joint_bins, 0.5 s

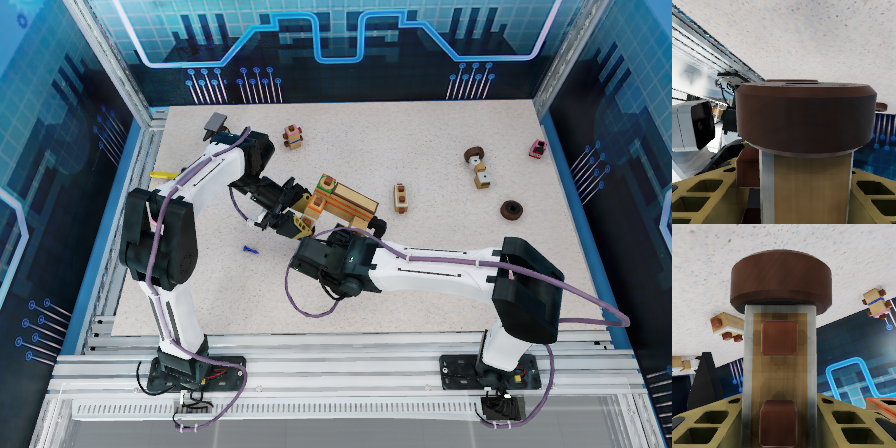R joints 68 97 69 -43 51 -92, 251 -24 153, 79 -9 -60, 34 89 31, 31. L joints -19 110 86 -73 57 -91, 277 65 160, -34 -77 -54, 94 -30 -16, 42. Camera -165 -2 933, 49 1 -87, -1 -100 -2

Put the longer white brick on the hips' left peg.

124 128 129 129 130 129 49 127 128 126 119 128 132 152
